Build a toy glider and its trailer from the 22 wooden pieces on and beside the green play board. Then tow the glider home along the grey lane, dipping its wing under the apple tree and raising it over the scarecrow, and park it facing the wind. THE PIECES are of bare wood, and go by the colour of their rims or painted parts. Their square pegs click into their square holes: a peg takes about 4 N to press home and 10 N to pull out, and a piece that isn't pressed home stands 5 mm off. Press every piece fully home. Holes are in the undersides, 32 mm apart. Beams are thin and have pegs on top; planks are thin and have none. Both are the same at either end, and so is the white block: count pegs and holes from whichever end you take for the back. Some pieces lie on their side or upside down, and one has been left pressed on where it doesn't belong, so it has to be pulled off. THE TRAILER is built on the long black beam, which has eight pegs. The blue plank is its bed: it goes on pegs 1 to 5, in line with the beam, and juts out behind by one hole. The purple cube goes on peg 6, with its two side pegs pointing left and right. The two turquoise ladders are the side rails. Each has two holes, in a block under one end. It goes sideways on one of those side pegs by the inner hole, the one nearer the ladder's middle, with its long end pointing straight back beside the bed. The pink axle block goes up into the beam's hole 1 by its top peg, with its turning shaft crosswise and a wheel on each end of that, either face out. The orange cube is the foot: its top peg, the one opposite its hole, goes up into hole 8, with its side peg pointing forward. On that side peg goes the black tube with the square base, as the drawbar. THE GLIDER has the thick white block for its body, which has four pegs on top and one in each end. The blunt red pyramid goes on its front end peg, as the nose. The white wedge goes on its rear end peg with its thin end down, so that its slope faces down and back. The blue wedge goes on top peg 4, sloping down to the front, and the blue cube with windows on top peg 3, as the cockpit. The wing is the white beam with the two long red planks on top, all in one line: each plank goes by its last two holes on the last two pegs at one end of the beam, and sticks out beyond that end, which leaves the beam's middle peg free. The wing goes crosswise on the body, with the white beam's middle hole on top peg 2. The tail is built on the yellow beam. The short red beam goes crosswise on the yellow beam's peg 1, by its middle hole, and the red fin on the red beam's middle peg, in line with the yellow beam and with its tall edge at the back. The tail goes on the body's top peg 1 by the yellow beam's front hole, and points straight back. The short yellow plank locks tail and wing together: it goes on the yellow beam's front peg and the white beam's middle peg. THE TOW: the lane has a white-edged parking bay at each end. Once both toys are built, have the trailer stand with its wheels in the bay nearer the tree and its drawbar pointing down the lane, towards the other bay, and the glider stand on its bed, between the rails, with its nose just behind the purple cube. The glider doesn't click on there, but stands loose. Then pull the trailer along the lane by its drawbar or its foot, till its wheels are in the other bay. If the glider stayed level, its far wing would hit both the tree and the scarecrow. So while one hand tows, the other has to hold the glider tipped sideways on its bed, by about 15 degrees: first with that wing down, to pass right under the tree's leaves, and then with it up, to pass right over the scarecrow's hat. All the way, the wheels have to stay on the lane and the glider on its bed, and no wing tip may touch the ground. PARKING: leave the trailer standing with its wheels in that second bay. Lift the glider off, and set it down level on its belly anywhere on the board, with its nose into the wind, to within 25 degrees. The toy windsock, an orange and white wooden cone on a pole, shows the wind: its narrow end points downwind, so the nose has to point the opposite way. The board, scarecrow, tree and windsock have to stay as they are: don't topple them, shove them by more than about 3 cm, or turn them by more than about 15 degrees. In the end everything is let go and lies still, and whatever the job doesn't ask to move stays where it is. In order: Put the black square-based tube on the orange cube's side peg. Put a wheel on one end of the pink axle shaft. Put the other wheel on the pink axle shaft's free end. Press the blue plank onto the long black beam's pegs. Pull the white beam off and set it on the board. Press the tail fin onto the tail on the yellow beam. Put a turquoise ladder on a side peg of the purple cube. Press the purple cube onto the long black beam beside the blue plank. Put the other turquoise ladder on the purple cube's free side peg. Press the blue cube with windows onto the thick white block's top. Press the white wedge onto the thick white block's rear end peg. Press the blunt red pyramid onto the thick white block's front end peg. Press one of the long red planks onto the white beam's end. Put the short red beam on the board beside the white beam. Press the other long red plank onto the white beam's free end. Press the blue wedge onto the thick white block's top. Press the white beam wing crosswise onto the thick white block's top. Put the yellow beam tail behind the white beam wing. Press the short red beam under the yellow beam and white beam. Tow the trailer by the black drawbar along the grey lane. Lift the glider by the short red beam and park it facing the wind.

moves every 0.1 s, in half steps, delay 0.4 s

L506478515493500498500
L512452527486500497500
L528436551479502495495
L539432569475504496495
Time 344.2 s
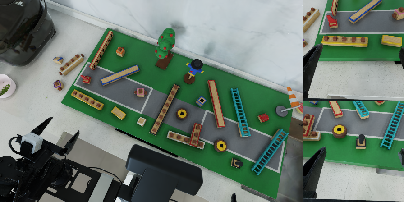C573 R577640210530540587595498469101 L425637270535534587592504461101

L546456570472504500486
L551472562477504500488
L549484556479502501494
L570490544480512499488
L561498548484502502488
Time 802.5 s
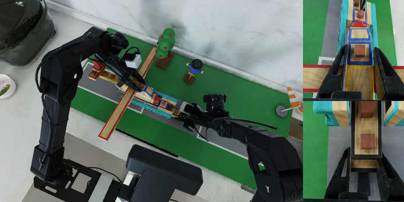C573 R531674285437572529541499591031 L495645305573550453462472412031

R562498471 L561500469
R558500472 L557502470499502498490
R538500482 L535504480
R524500489 L521504482509502496490
R522500490 L518500478519500493490
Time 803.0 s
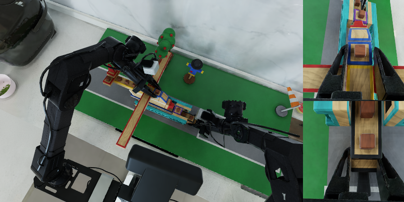C573 R548674277437572529541498591031 L512645298573550453462473412031

R516500492 L508502471527502488490
R509500495 L498502471531502486490
R501500497 L492502473531502486490
R501500497 L493502475529502487490
L493502481516500492490
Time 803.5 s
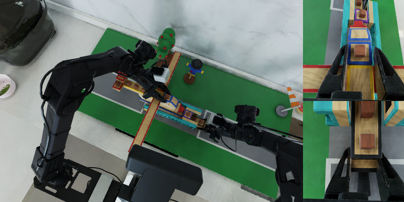C573 R554674274437572529541499591031 L517645293576551460460489409031

R502500499 L496502482515500494490
R504500499 L496502482519500493490
L497502480521502492490
R503500497 L497504480521502492490
R505500496 L497504480521502492490
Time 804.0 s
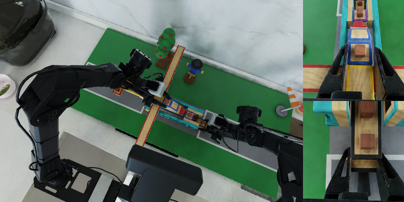C573 R554674274437572529541499591031 L516645290581551470460510409031

L497502486513502495490
L497504493
L499504496
L499504496
L499504496
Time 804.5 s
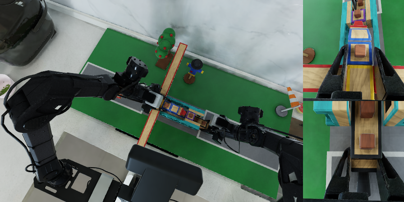C573 R555674273437572529541499591031 L516645287584549477460528413031

L499502496
L499504496
hold
hold
hold
R515500494 L517498494
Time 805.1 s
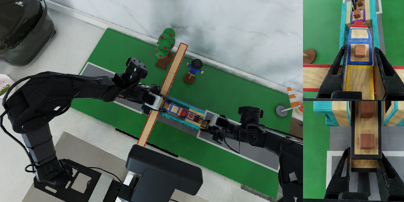C573 R556674273437572529541499591031 L516645287584549478460529413031

R531500486 L534498487
R548500480 L550494479500498500490
R555500477 L557494476
R559500476 L560494473
R559502476 L562496472499498498490
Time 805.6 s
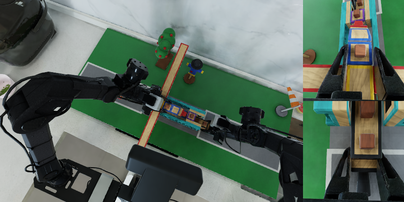C573 R559674271437572529541499591031 L520645285584550478460529413031

R559502476 L563498474
R559502476 L562502472
R560502478 L562502472
R560502478 L562504472
R556500479 L561502475
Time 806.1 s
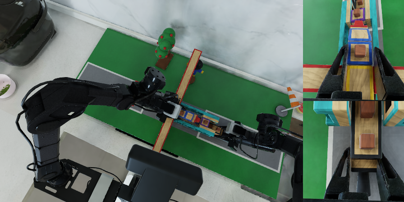C573 R572674266437572529540498592031 L532645279584550480462528412031

R548500480 L554502478
R536500487 L539502485
R526500490 L533504496488500507490
R523500493 L527504505478498510490
R513500495 L520504507486500507490
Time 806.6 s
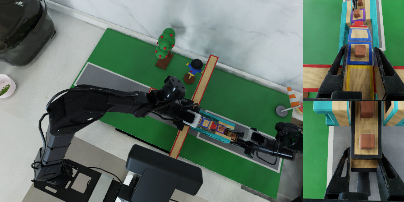C573 R586673259437572529541499591031 L546645272585549480462529412031

R509500496 L516504509486500507490
R507500497 L514504510482498509490
R507500497 L516506509481498507490
R504500499 L510506509489500504490
R506500498 L511506507493500503490
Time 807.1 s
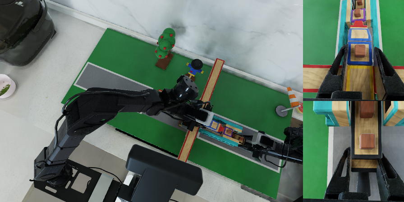C573 R591673257437572529541499591031 L552645272582552474461516409031

R509500496 L513504506491498505490
R511500496 L517506504489500506490
R506500498 L510506505493500503490
L504504505
L500502506
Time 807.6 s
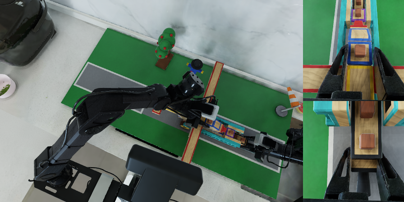C573 R593673256437572529541499591031 L555645272579552468461504408031

L500502504
L500502504
L500502504
hold
hold
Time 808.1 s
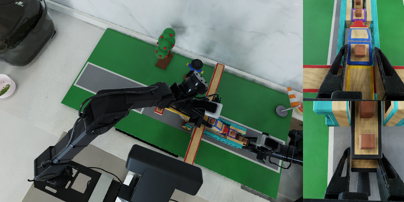C573 R594673256437572529541499591031 L557645272579552467460501408031

hold
L501502502500498500519
L501502502501498502519
L498502501501500502516
hold
hold
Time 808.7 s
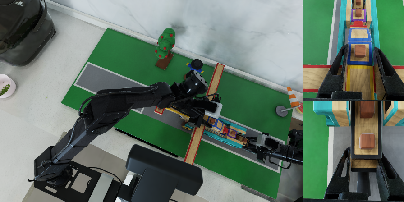C573 R594673256437572529541499591031 L557645272579552466460500408040

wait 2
L480484510
L458470520
L431454526501492504500
L415442525500484506500
L410434517498480507500
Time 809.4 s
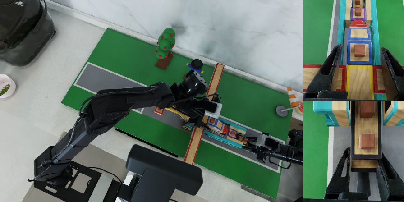C573 R594673256437572529541499591031 L556645272578552466460500408049

L410434517499478509500
L418448514499480509500
L427456510498482507500
L435464509498484507500
L433470510498484507500
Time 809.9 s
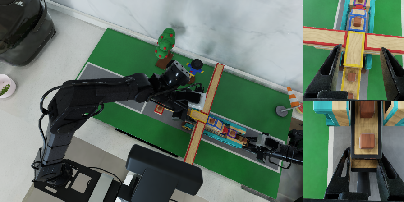C573 R594673256437572529541499591031 L535631279579558478475498403049

L432472513498482507500
L431474511499482509500
L430474511498480507500
L428478512498480507500
L428484512499482509500
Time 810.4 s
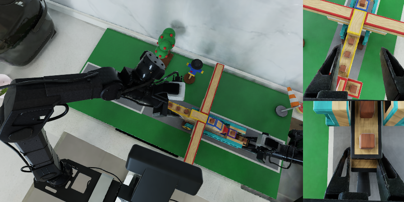C573 R594673256437572529541499591031 L520624282577563488489495401049

L430488511498480507500
L428494512496478508500
L427498510496480508500
L428504512498480507500
L426510513499480509500
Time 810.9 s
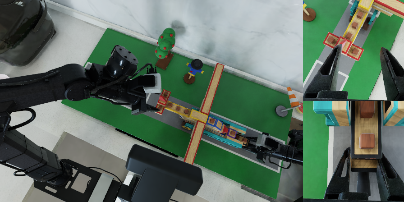C573 R594673256437572529541499591031 L503620285573568501507494400049

L428512512497480510500
L430518511496480508500
L430524511498478507500
L431526511498480507500
L433528510498480505500
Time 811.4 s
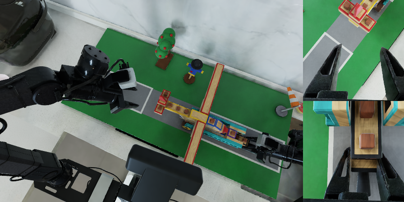C573 R594673256437572529541499591031 L483622289566574513527493404049

L434532512498480505500
L435534509498482507500
L441530509498484507500
L450524508500486504500
L458520507499486503500
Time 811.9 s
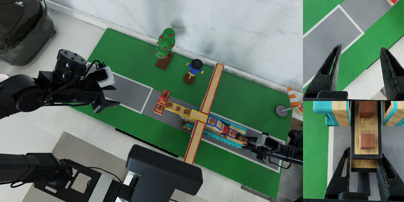C573 R594673256437572529541499591031 L467629292558579522544493411049

L465516504499490503500
L475512503501494502500
L480506503500494500500
L484504502500494500500
L484502502
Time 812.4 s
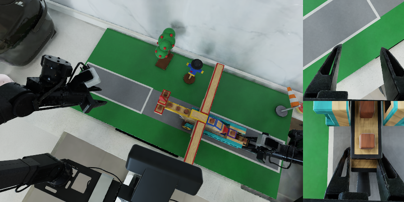C573 R594673256437572529541499591031 L456634294552581527554494416049

L485502501500496500500
L484502502
L485502501500496500500
L487502500
L493500498
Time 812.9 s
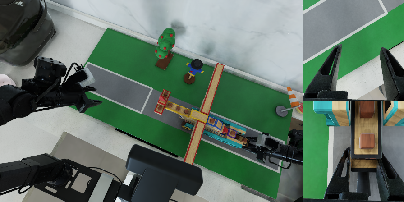C573 R594673256437572529541499591031 L452636295550582529558494418049

hold
hold
hold
hold
hold
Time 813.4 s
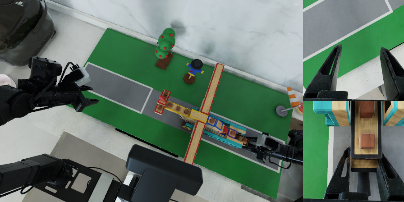C573 R594673256437572529541499591031 L449636296549582531560494420049

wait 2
R517500494
R533500485
R554504478
R564506472499500498490
R567506473
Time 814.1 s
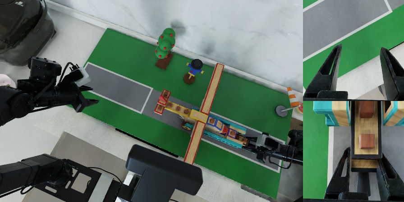C573 R595673256437572529541499591031 L449636296549582530559494420049

R557502476
R541504485
R533504485
R531504486
R531504486
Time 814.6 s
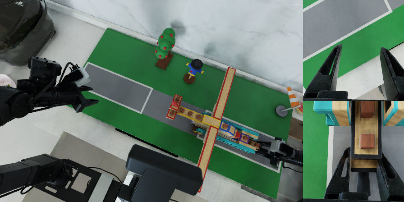C573 R608673250437572529540499592031 L449636296549581530559494420049

R526502488
R520502490
R516504492
R514506493501498502490
R515510494503498503490
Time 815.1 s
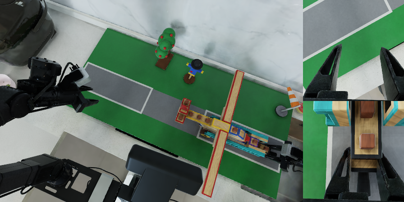C573 R615673248437572528540499592031 L449636296549582530559494420049

R511510494
R505510496501500504490
R501510497501500504490
R501508497
R501504497
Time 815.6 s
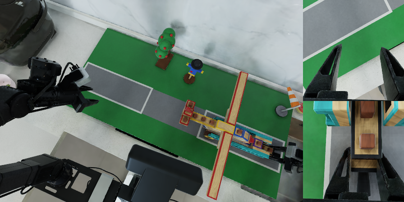C573 R618674247436571529540499592031 L449636296549582530559494420049

R501502497
R501502497
hold
hold
hold
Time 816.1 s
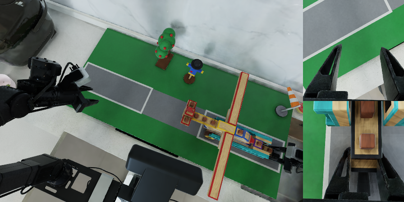C573 R618675247435570529540499592031 L449636296549582530559494420049

hold
hold
R500502500500500500519
R500502500500500500519
R500500500500500500516
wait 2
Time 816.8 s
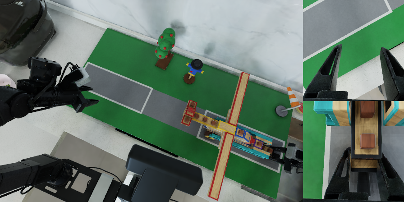C573 R618675246435570530540498592040 L449636296549581530559494420049

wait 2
R514486493
R527472488
R527448492502500489500
R515430501504498477500
R485404510506496476500
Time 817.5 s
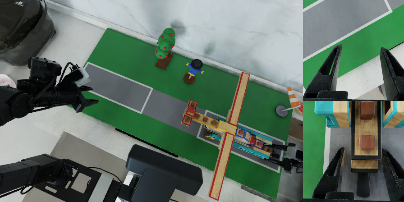C573 R619674246435570530540498592049 L449636296549581530559494420049

R463394516507496480500
R443402519506498487500
R431412522504498492500
R419424528
R414430532504498500500
